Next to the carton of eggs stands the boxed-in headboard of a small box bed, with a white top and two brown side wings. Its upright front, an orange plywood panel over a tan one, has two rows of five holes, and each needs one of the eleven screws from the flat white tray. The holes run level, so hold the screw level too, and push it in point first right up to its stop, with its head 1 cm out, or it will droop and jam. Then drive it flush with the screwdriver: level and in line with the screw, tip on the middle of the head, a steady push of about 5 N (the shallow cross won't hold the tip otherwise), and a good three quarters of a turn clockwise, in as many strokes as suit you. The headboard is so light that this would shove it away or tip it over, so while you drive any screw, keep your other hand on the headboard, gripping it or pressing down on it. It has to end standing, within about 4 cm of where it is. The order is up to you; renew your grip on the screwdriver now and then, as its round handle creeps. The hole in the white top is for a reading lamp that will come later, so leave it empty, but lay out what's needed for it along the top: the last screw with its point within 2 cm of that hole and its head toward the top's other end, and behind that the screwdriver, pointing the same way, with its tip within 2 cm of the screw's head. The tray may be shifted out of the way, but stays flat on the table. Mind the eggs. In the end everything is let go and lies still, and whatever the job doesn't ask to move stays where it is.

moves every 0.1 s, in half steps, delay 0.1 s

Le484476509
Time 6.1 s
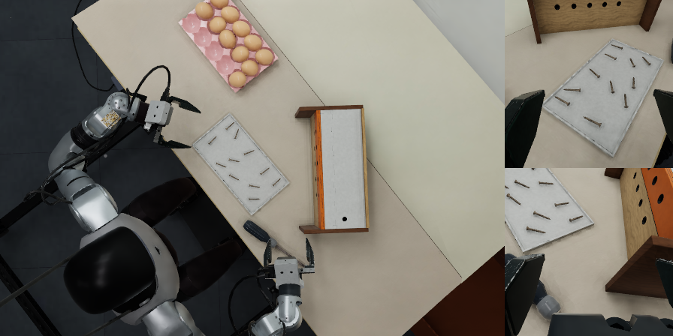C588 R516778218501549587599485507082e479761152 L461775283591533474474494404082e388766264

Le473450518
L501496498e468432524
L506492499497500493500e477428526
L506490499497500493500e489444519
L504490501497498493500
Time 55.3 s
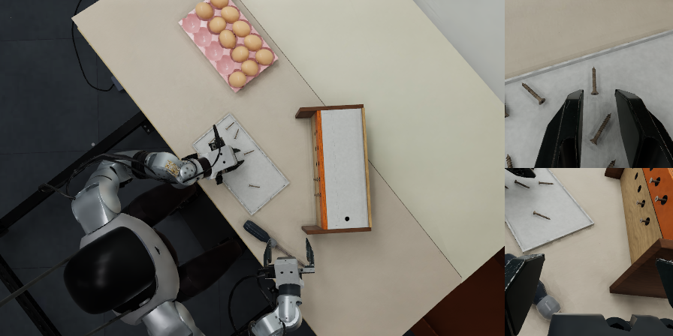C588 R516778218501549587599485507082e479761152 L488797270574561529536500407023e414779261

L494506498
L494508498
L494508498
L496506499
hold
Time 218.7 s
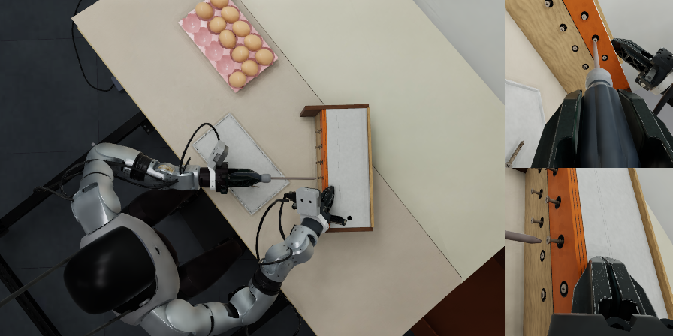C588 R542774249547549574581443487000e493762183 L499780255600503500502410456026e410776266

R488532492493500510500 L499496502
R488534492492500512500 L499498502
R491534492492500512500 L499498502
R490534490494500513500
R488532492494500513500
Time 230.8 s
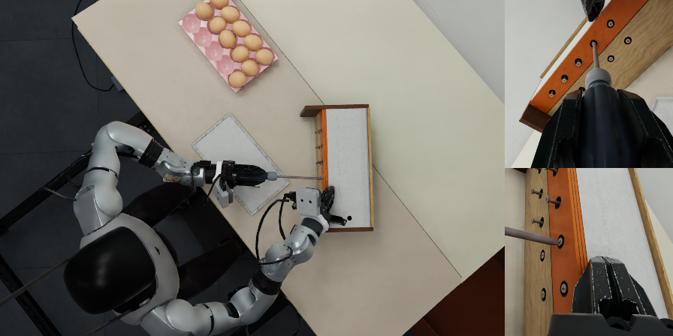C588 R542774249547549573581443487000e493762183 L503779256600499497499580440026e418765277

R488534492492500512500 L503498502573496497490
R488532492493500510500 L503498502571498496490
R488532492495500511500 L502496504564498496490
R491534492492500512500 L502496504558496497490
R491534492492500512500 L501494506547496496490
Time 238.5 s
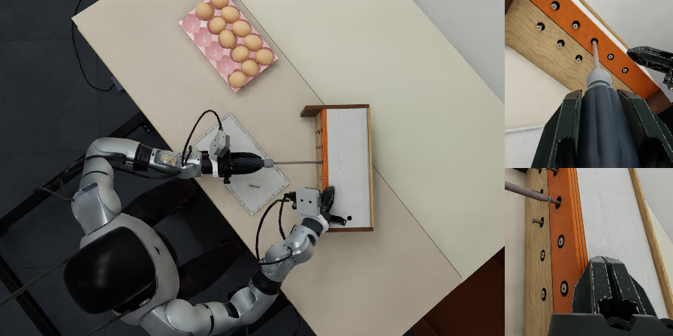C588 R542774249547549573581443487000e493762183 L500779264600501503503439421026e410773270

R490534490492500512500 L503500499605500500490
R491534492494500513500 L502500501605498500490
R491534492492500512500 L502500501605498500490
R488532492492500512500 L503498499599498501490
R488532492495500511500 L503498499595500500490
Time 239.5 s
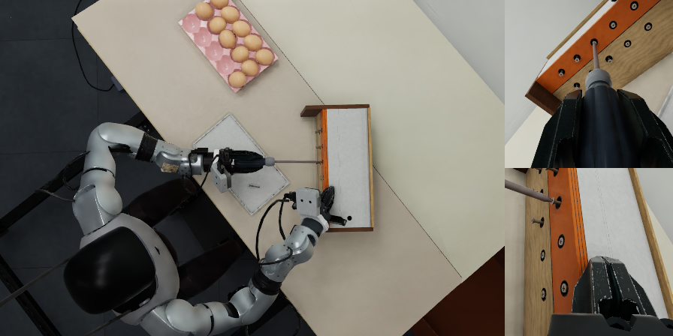C588 R542774249547549574581443487000e493762183 L501779265600499501501572431026e414766277

R491534492492500512500 L501498498576500499490
R490534490492500512500 L501498498573500500490
R488532492492500512500 L501498498570500500490
R488532492495500511500 L500498500563500500490
R490534493494500513500 L502498501559498499490
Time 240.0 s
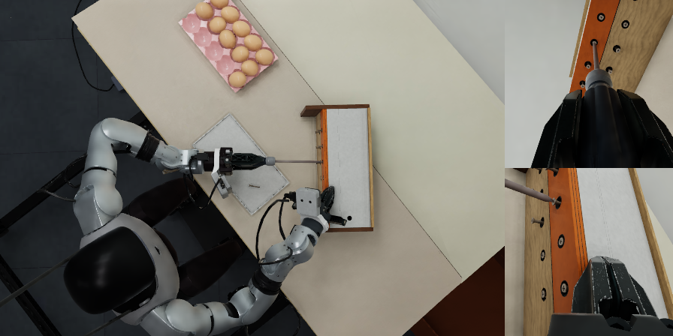C588 R542774249547549573581443487000e493762183 L501779265600499500501598480026e416763279

R491534492492500512500 L502498501546498500490
R488534492492500512500 L501498503537500499490
R488532492495500511500 L493500503522500500490
R488532492495500511500 L489500502511500498490
R490532493492500512500 L489498502
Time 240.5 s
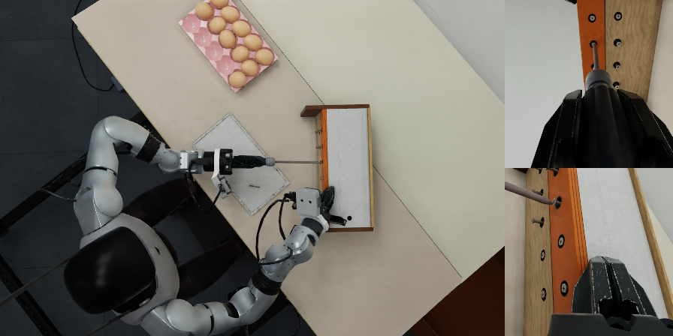C588 R542774249547549574581443487000e493762183 L501779264600500498500600507026e417762279

R488534492492500512500 L492498504457500499490
R488534492492500512500 L494498505411502499490
R488532492494500513500 L495496507377502498490
R491534492492500512500 L499490509371498496490
R491534492492500512500 L502486508369498497490
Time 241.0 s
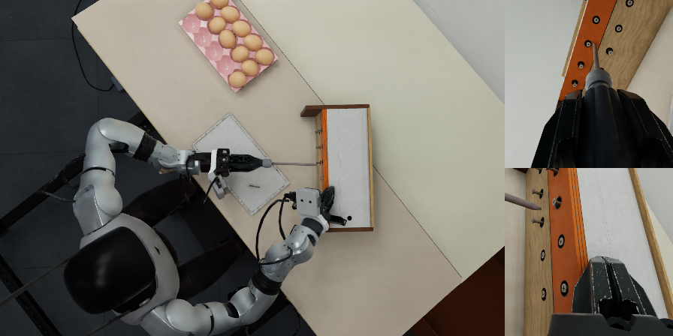C588 R542774249547549573581443487000e493762183 L499780263600500498499591459026e414764278

R488532492494500513500 L500486510369496497490
R488532492495500511500 L499490512367498498490
R487530494495500511500 L500490510367498498490
R488532492492500512500 L500490510369498497490
R490534490492500512500 L500490510369498497490
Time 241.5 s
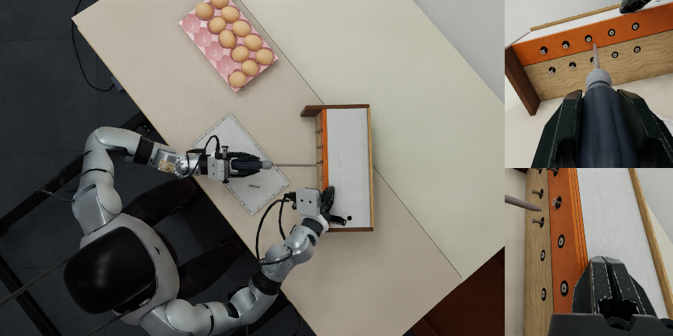C588 R542774249547549574581443487000e493762183 L499780263600501501501515401026e411769274

R491534492492500512500 L499492512369498497490
R491534492492500512500 L499490509369498497490
R490534490492500512500 L499492509367498498490
R488532492495500511500 L500494507367498498490
R488532492495500511500 L501496503413500498490
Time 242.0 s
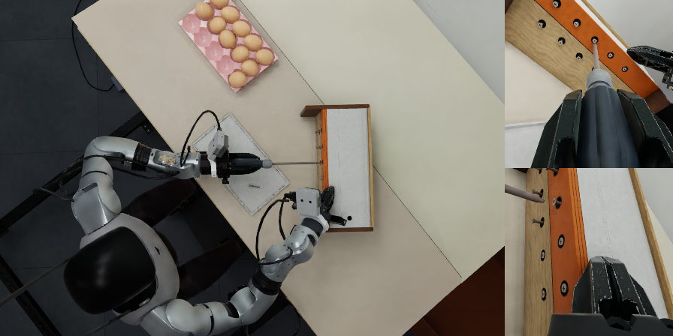C588 R542774249547549573581443487000e493762183 L499780264600502503504425434026e410773270

R490532493492500512500 L500496500460500499490
R488534492492500512500 L498498499490502498490
R488534492492500512500
R488532492495500511500
R491534492492500512500
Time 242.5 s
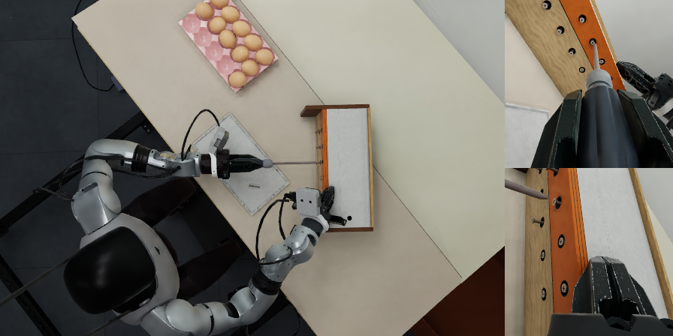C588 R542774249547549573581443487000e493762183 L500779264600502502502410458026e409774268

R491534492492500512500
R488534492492500512500
R488532492495500511500
R488532492495500511500
R490532493492500512500
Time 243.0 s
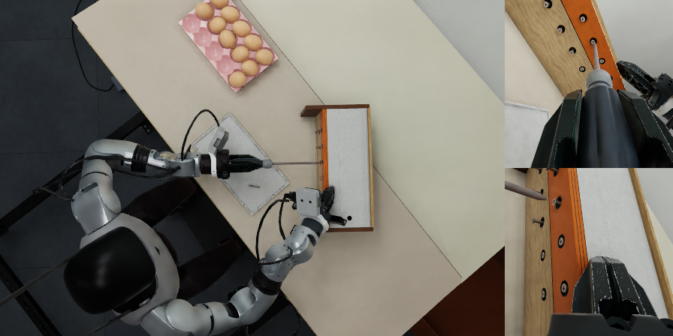C588 R542774249547549574581443487000e493762183 L500779264600502502502409458026e409774268

R488534492492500512500
R488534492492500512500
R488532492495500511500
R491534492492500512500
R491534492492500512500 L503500502
R490534490492500512500 L506500502
R488532492495500511500 L509500501
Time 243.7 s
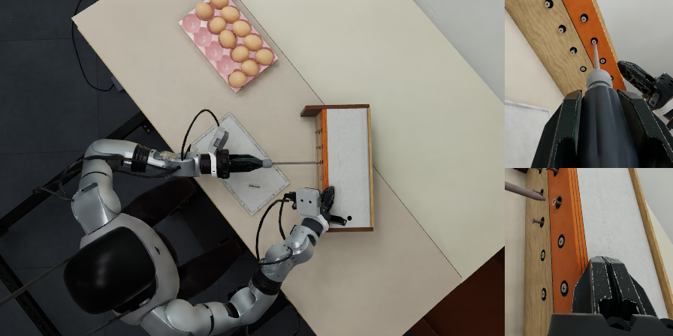C588 R542774249547549574581443487000e493762183 L500779264600502502503409458026e409774268

R488532492495500511500 L510496500
R488532492492500512500 L508496498e506514485
R488534492492500512500 L507498497e503514482
R491534492492502512500 L503498502
R491534492492502512500 L501498506
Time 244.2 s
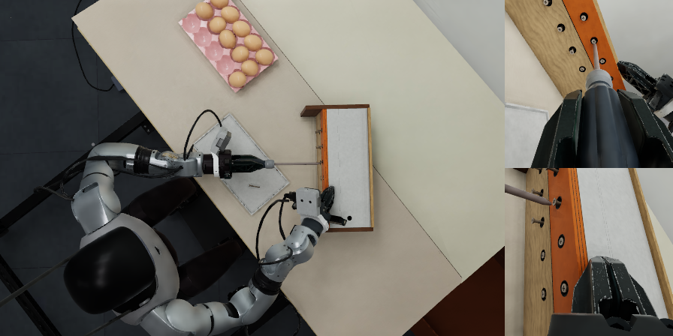C588 R542774249547549574581443487000e493762183 L501779264600502502502409459026e410775267

R490534490492502512500 L501498498
R488534492494500513500 L503498499
R490534490494500513500 L504498498502498501490
R491534492494500513500 L506498499
R488534492492500512500 L506496499516500499490
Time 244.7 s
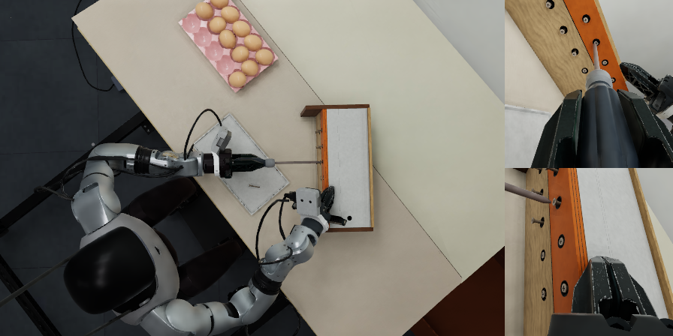C588 R542774249547549573581443487000e493762183 L501780264600503503504409458026e410776266

R488532492493500510500 L504494498530500499490e503504495
R488532492495500511500 L503496499554500499490e503500499
R491534492492500512500 L503496499569500499490
R491534492492500512500 L504496498586500499490
R488534492492500512500 L504496498595500500490
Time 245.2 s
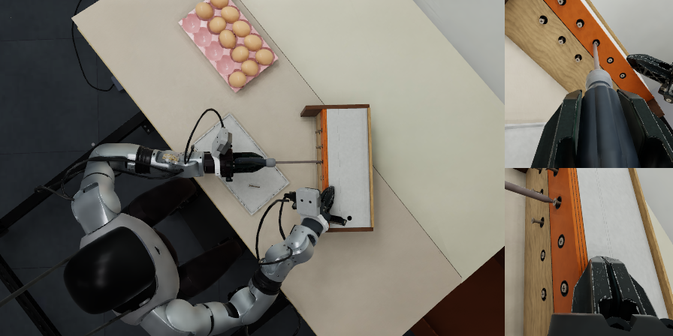C588 R542774249547549573581443487000e493762183 L502780265600502503503428431026e411775267

R488530492495500511500 L505496496600500499490
R488532492495500511500 L505498496602500500490
R490534493492500512500 L504498498602500500490
R490534490492500512500 L504498498602498500490
R488534492492500512500 L504498498598498500490
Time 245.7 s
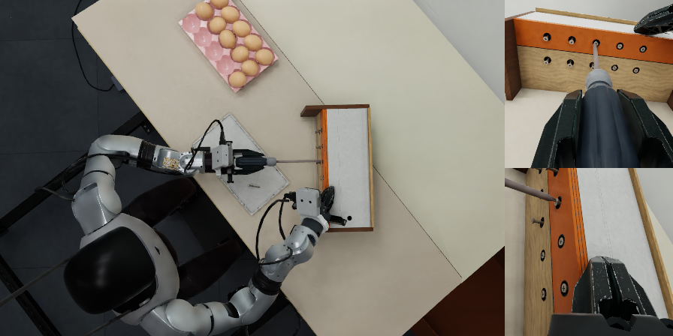C588 R542774249547549574581443487000e493762183 L502779265600500503503496400026e412772271

R488532492493500510500 L504498498593500499490
R491534492492500512500 L504498498590502499490
R491534492494500513500 L504498498588502500490
R488534492494500513500 L502500497583500499490
R487532494495500511500 L503500495580500500490
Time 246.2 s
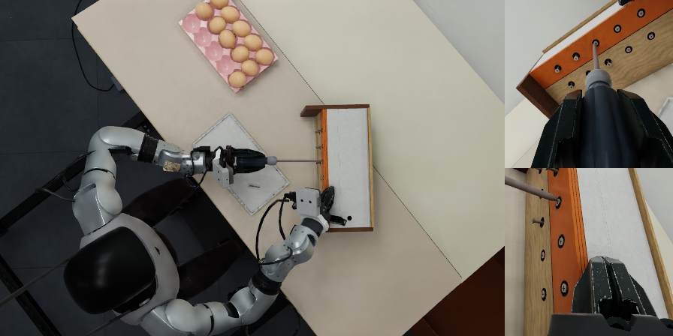C588 R542774249547549573581443487000e493762183 L502779265600499501502561421026e414768275

R487532494493500510500 L502498497578500500490
R488534492492500512500 L504498498576500499490
R491534492492500512500 L502498497572500498490
R490534490492500512500 L502498497569500499490
R488532492492500512500 L503496499563500500490
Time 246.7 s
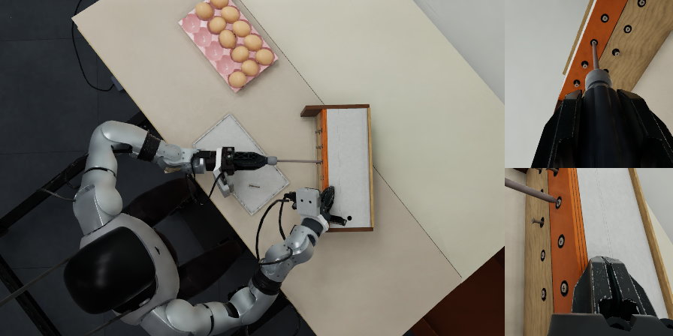C588 R542774249547549574581443487000e493762183 L503779265600499500501594466026e416765277

R488532492494500513500 L503496499557500498490
R491534492492500512500 L502494501546500497490
R491534492492500512500 L503494502537498499490
R488532492492500512500 L496494502523500499490
R488532492495500511500 L488494504512500496490
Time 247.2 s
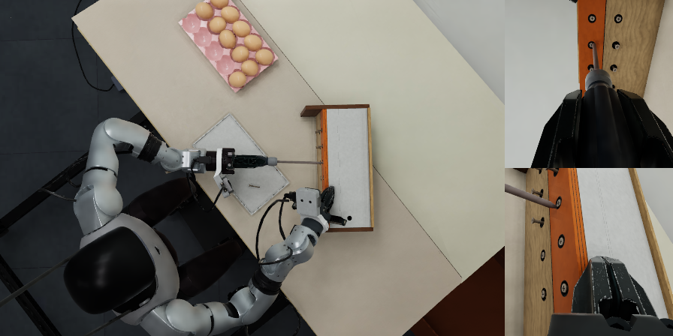C588 R542774249547549573581443487000e493762183 L503780264600500498500600501026e417763279

R488532492495500511500 L477508501491500499490
R490532493492500512500 L468520500474500502490
R495516497497500505500 L479532502464498507490
R500498500501500498500 L493532503464498507490
R500488510 L503520507434496503490
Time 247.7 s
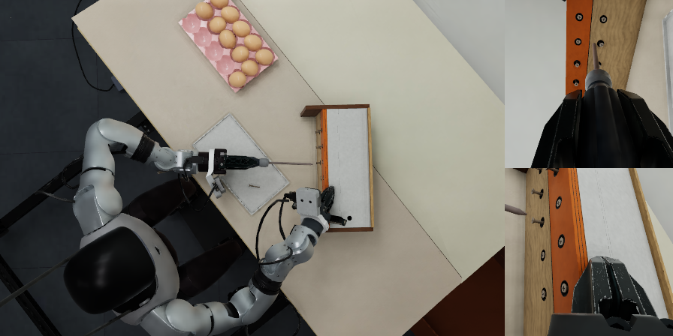C588 R542774249547549573581443487000e493762184 L498785264600504498496599489026e413764278

R499484519 L502508508407494501490
R497486547499500504500 L502494508395492498490
R498486569 L504488508397492494490
R502492564 L504488508419492495490
R505498557498502499500 L504490508420494496490
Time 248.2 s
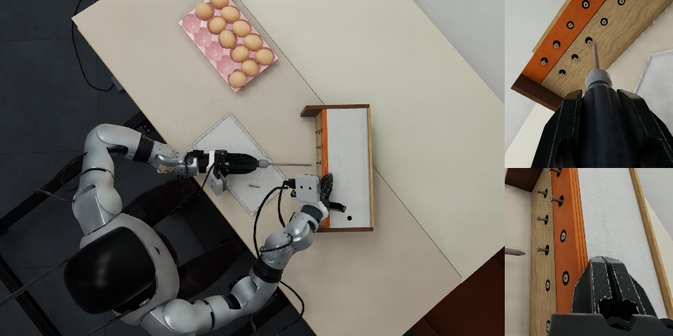C588 R541772258544551574583446488000e494759190 L497787264600505499496572431026e412767276

R504496554 L502492508422494497490
R504492551498500499500 L502492508425494496490
R504492529 L502492508453494497490
R504502515 L503492507436494497490
R502508508 L502496504411496499490
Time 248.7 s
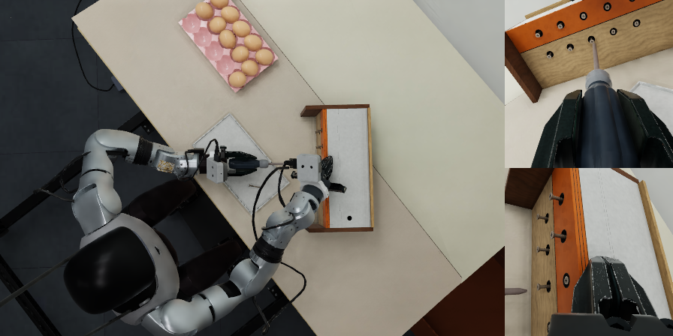C588 R541773267544554572584447488000e494755200 L498787264600505501499530405026e411770273

R499506509 L501494506387494497490
R498508506 L502490508383492497490
R496514502 L503488507389490496490
R494520498498500503500 L503490507397492497490
R492522497497500505500 L501492506419494497490
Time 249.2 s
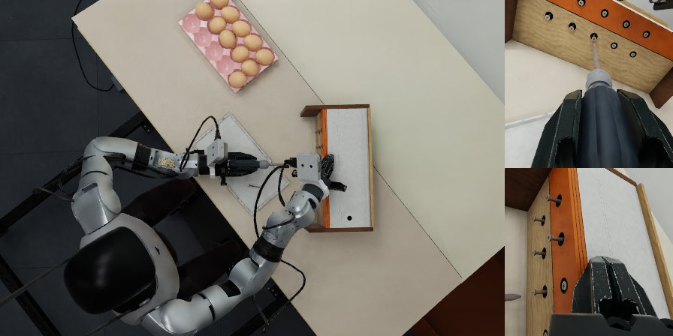C588 R542774268545551573582445487000e493755200 L498787264600507502505453412026e409773269

R491526496494500508500 L501496503425496499490
R490532493493500510500 L502496501426496498490
R488536492492500512500 L502496501421496499490
R487536494492500512500 L500496500448496498490
R487534494493500510500 L500496500475498497490
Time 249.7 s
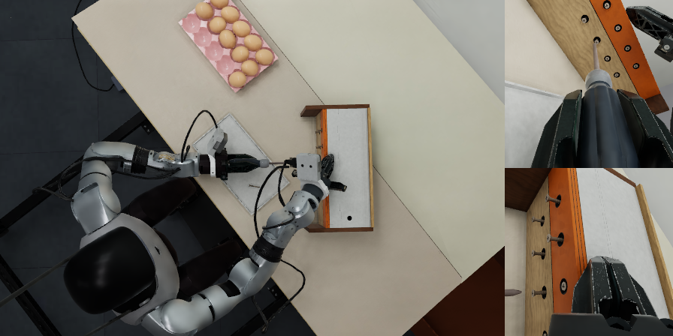C588 R542774268546550573582444487000e493756200 L498787264600509503509413452026e408775267

R489532495493500510500 L501496498494500498490
R489532495493500510500
R487534494493500510500
R487532494493500510500
R489530495493500510500
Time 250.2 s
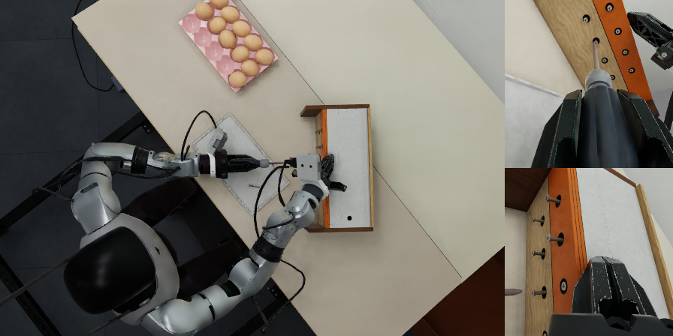C588 R542774268546550573582444487000e493756200 L498787264600508503509410457026e408775267

R490534493493500510500
R487534494493500510500
R489532495493500510500
R489532495493500510500
R487532494493500510500
R487530494493500510500
R489532495493500510500 L503500499
R490534493493500510500 L507500500
R490534493493500510500 L509502501500502500490
R487530494493500510500 L508506503
R489532495493500510500 L504506501e502510487
R489532495493500510500 L503504499e500512483
